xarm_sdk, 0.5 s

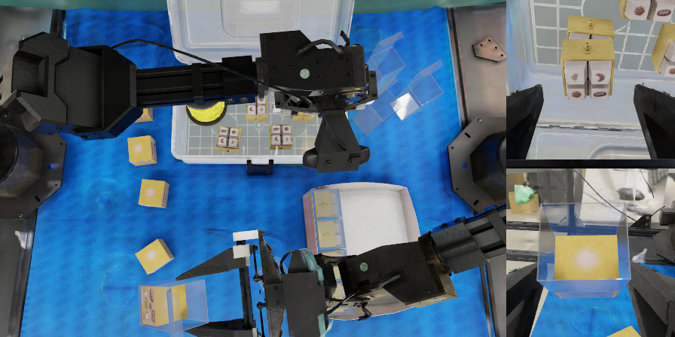R -210 84 225, -12 99 -1, 99 12 1, 51. L 101 -92 117, 23 3 -97, -10 99 1, 58. Camera -138 10 678, 20 0 -98, 1 -100 0
right.set_servo_cartesian([-210.2, 83.5, 224.7, 148.3, -89.3, 128.5])
right.set_gripper_position(691)
left.set_servo_cartesian([101.3, -91.7, 116.9, 179.7, 13.5, -174.3])
left.set_gripper_position(785)

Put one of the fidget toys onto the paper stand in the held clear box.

right.set_servo_cartesian([-214.9, 81.7, 218.7, 138.5, -89.0, 138.7])
right.set_gripper_position(539)
left.set_servo_cartesian([108.3, -90.9, 118.6, 179.5, 14.3, -174.0])
left.set_gripper_position(769)
